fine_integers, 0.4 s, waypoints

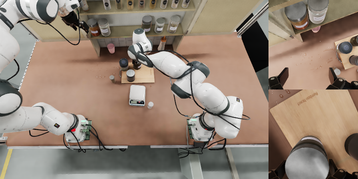R 567 1 112, 0 1 -100, -89 46 0, 84. L 557 375 475, 24 -9 -97, -34 -94 0, 84. Camera -92 24 1048, 36 1 -93, -1 -100 -1
56665,59,11158,-16298,26781,136,8439,55683,37451,47527,30252,-5341,3977,8440

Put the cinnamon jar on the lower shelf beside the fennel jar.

56154,-3383,18865,-20466,23956,-94,8480,53605,24768,43136,30918,-1970,3982,8480
